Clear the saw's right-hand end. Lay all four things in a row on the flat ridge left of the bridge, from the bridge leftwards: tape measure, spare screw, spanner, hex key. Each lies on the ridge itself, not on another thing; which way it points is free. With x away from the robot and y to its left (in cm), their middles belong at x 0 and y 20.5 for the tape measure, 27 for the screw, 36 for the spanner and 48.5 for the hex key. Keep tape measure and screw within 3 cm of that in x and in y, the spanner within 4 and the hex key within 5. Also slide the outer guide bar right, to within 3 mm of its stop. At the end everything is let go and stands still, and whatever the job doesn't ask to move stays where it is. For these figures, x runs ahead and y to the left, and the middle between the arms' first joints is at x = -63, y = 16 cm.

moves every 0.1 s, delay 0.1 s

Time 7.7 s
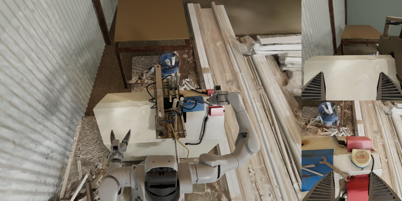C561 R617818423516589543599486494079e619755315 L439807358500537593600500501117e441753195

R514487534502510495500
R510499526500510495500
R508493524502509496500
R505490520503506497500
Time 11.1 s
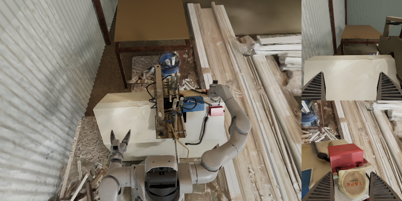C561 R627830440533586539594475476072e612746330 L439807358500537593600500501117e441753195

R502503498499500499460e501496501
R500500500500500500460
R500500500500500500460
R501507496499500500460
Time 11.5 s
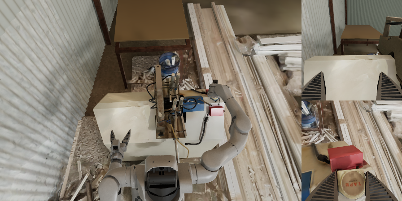C561 R627829441533586540594476475062e613745330 L439807358500537593600500501117e441753195

R501504497
R501502498
R501502499
R501502499
R500498501
R499494504
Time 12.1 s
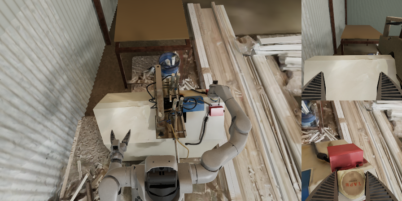C561 R627830440533586539594476475062e613746330 L439807358500537593600500501117e441753195

R496487503
R494479501
R492472500
R492467499
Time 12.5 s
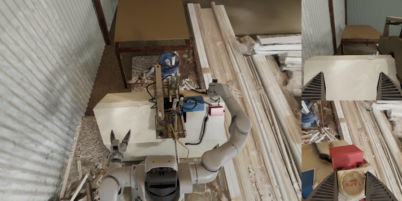C561 R625826440533586539594475475062e612744331 L439807358500537593600500501117e441753195

R495477501
R499489502
R501496501
R500497501
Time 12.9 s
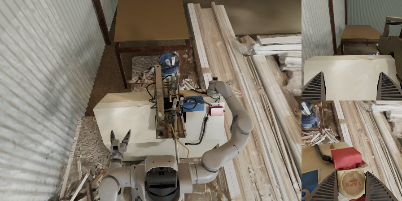C561 R624820440533586539594475475062e613742331 L439807358500537593600500501117e441753195

R500497501
R500496501
R500497501
hold
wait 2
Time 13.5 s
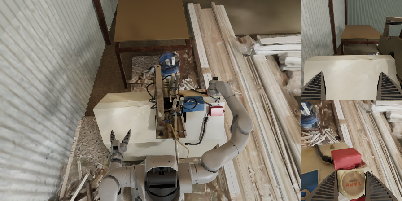C561 R624819440533586539594475475062e613741331 L439807358500537593600500501117e441753195

R489488499500498500490
R478476497500497500490
R469465498502496500490
R467461497502495499490
R467444506505496500490
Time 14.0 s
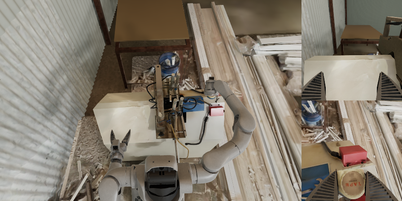C561 R614813436531587538595475481062e615735330 L439807358500537593600500501117e441753195

R465439510506496500490
R463443508506495500490
R462445506505495499490
R461451503504495499490e491452500
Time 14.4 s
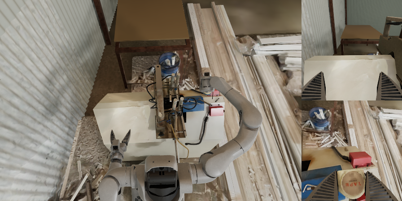C561 R600795435528586543596476486062e616715329 L439807358500537593600500501117e441753195

R458452504505495499490
R454458503504494500490
R455465500503494499490
R461475500502495499490e484469503
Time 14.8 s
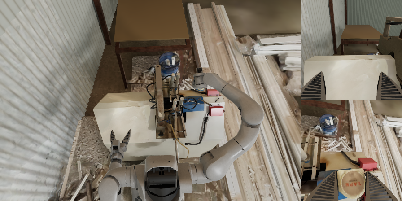C561 R582779434525584548597476492062e612700330 L439807358500537593600500501117e441753195

R464480501502496499490
R466483501503496499490
R466488501502496499490
R465490500502496500490e481478504
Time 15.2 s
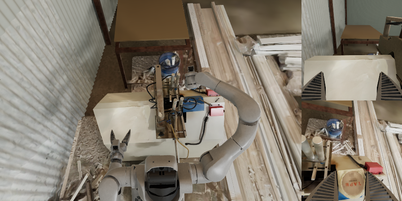C561 R568771433523582552597475497062e606691332 L439807358500537593600500501117e441753195

R465490501502496500490e480477503
R464490501502496499490
R464495501502496499490
R464497501502496499490
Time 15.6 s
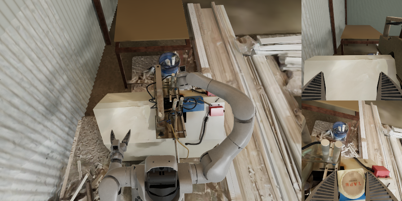C561 R553767433520581555597475502062e598684333 L439807358500537593600500501117e441753195

R464502500501497499490e474484506
R463504500500497499490e471482505
R464497503502496499490
R464498502502496500490
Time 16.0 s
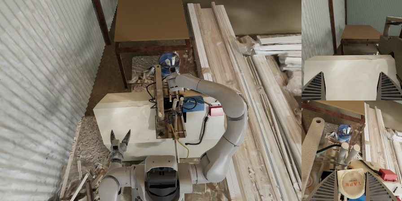C561 R539767432518580557596474507062e589679336 L439807358500537593600500501117e441753195

R462501501501496500490
R464504500501496499490e472491504
R465504500501497499490e471490503
R465499502502497499490
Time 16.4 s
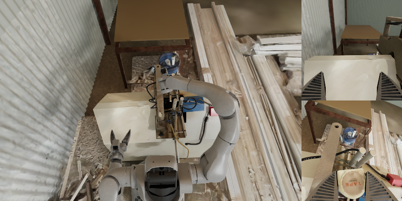C561 R524767432515579559596473512062e579677338 L439807358500537593600500501117e441753195

R463498502502496500490
R463503501501496500490
R464504500501496500490
R464504500501497499490
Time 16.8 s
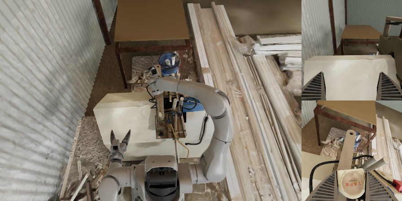C561 R509765432512578562595473516062e569676340 L439807358500537593600500501117e441753195

R464504500501497499490
R463505500501496499490
R464505499500496500490
R464507499500496499490
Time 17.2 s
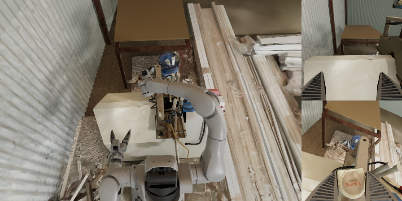C561 R494765432509576564594472520062e559678342 L439807358500537593600500501117e441753195

R464508499500496499490
R464509498500496499490
R466514499
R466520499498498499490
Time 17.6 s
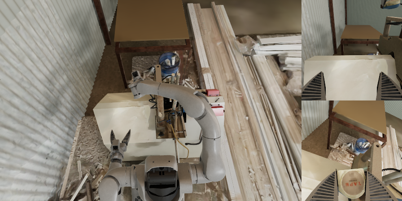C561 R479766432506575566592471525062e549683343 L439807358500537593600500501117e441753195

R467522498497497499490
R475529497496498499490
R481537498496500499490e482541511
R485539498495501499490e483546511
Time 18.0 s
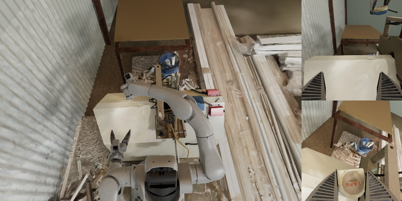C561 R468773432506577563592471528062e538692345 L439807358500537593600500501117e441753195

R494544499494502500490
R500544500494502500490
R504542501495502499490
R507541500495503498490
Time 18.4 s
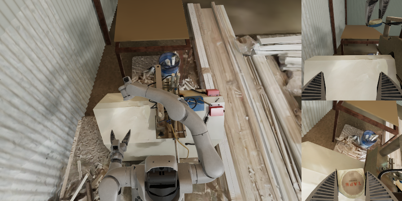C561 R465788431507582557592473527062e532707347 L439807358500537593600500501117e441753195

R508542500495503498490e491537501
R509541499496503499490e492538500
R513541498496505499490
R517539499497506499490
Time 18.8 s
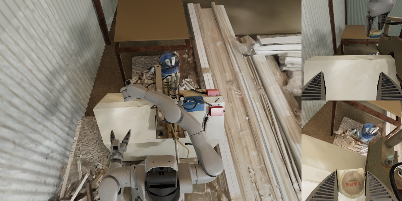C561 R469803432511585552593473524062e529719347 L439807358500537593600500501117e441753195

R517537498498506499490
R520536498499507499490
R523533499499507499490
R521529499499506499490
